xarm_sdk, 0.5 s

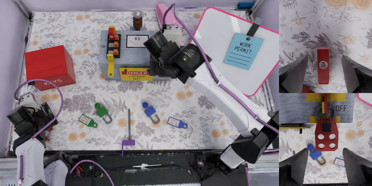R 330 -73 220, 54 -2 -84, -3 -100 0, 61. L 197 418 27, 57 25 -78, 41 -91 1, 56. Camera 22 27 893, 31 -1 -95, -3 -100 0
right.set_servo_cartesian([330.3, -73.2, 219.5, 179.8, -33.0, -1.8])
right.set_gripper_position(590)
left.set_servo_cartesian([196.6, 418.4, 27.4, 178.9, -38.3, 25.0])
left.set_gripper_position(541)

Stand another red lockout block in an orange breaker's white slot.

right.set_servo_cartesian([330.3, -73.2, 219.5, 179.8, -32.9, -1.9])
right.set_gripper_position(593)
left.set_servo_cartesian([202.5, 422.5, 19.6, 179.0, -39.2, 25.2])
left.set_gripper_position(542)
